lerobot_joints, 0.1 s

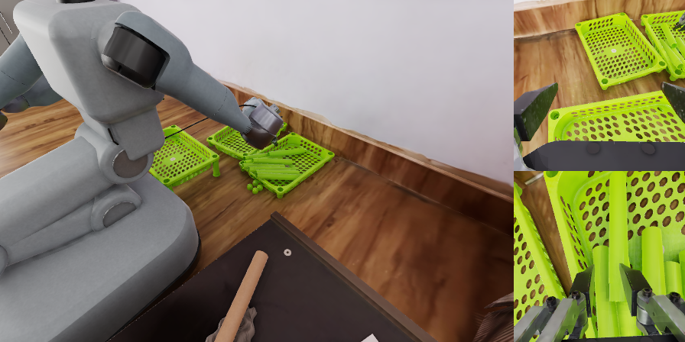R joints -18 70 -41 64 108 -7 51, 632 -108 128, 51 -2 -86, -37 -91 -20, 27. L joints 116 -76 -73 -136 -19 32 39, 304 325 381, 79 -23 -57, -28 -96 -1, 101. Camera -249 -723 866, 58 49 -66, 64 -77 0
{"right_j1.pos": -17.7, "right_j2.pos": 69.5, "right_j3.pos": -41.2, "right_j4.pos": 64.5, "right_j5.pos": 108.0, "right_j6.pos": -6.9, "right_j7.pos": 51.2, "right_grip.pos": 27, "left_j1.pos": 115.8, "left_j2.pos": -76.0, "left_j3.pos": -72.6, "left_j4.pos": -136.4, "left_j5.pos": -19.3, "left_j6.pos": 32.1, "left_j7.pos": 38.9, "left_grip.pos": 100}

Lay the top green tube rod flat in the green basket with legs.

{"right_j1.pos": -18.6, "right_j2.pos": 72.0, "right_j3.pos": -40.5, "right_j4.pos": 56.0, "right_j5.pos": 107.9, "right_j6.pos": -5.2, "right_j7.pos": 45.3, "right_grip.pos": 43, "left_j1.pos": 115.8, "left_j2.pos": -76.0, "left_j3.pos": -72.6, "left_j4.pos": -136.4, "left_j5.pos": -19.3, "left_j6.pos": 32.1, "left_j7.pos": 38.9, "left_grip.pos": 100}
